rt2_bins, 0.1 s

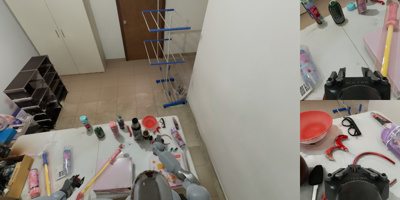R 640 -143 14, 67 -22 -71, -33 -95 -1, 5. L 309 541 146, 65 -6 -76, -37 -90 -24, 44. Camera -74 -5 1375, 68 -4 -73, -10 -99 -3

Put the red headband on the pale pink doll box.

0 128 128 129 128 128 128 255 127 148 122 127 127 142 139
